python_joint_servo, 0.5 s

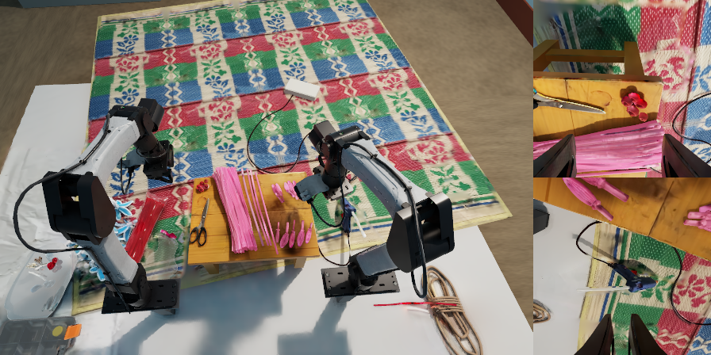R joints 20 81 66 -76 0 -91, 214 -233 405, -1 0 -100, 94 35 -1, 13. L joints -11 103 89 -75 7 -102, 323 227 405, -1 -12 -99, 100 2 -2, 54. Camera -174 -44 1186, 51 -2 -86, -7 -100 -1
right.servo_j([0.344, 1.411, 1.157, -1.330, 0.001, -1.581])
right.gripper.move(0.013)
left.servo_j([-0.193, 1.800, 1.548, -1.314, 0.123, -1.785])
left.gripper.move(0.054)

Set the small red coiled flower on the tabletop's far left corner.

right.gripper.move(0.012)
left.servo_j([-0.181, 1.776, 1.553, -1.333, 0.127, -1.759])
left.gripper.move(0.055)
